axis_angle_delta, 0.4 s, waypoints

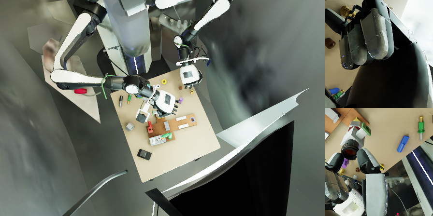R 411 0 146, -35 22 -91, -66 -74 7, 22, tips 43 98 65, 45 50 71, 22 75 5, 35 74 -9, 46 75 -28. L 289 225 17, -7 -23 -97, 98 -22 -2, 27, tips 39 -100 72, 39 -47 74, 22 -73 14, 36 -74 -2, 51 -73 -16. Camera 766 -135 1452, -26 10 -96, 37 93 0

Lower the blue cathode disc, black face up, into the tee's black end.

right position: -0.3 -0.4 2.8; rotation: 0.43 -0.74 0.51 4.7; gripper: 3.0; thumb: 0.0 0.0 0.0; index: 0.0 -0.1 0.0
left position: 0.2 -1.8 -1.0; gripper: 3.2; thumb: 0.0 0.0 0.0; index: 0.0 0.0 0.0
